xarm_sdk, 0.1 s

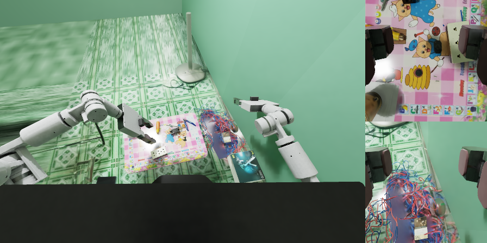R 715 -427 203, 74 0 -68, -2 -100 -1, 101. L 486 196 149, 9 -37 -92, -98 -22 -1, 102. Base. Camera 64 -1 1019, 51 0 -86, -1 -100 0
right.set_servo_cartesian([715.0, -426.6, 203.1, -178.7, -47.3, -1.9])
right.set_gripper_position(850)
left.set_servo_cartesian([485.8, 195.7, 148.6, -179.3, -22.6, -77.7])
left.set_gripper_position(850)
base.move(0.0, 0.0, 0.0)

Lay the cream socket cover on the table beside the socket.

right.set_servo_cartesian([715.0, -426.4, 203.2, -178.7, -47.3, -1.9])
left.set_servo_cartesian([485.5, 195.6, 148.5, -179.3, -22.6, -77.7])
base.move(7.0, 0.1, -0.7)
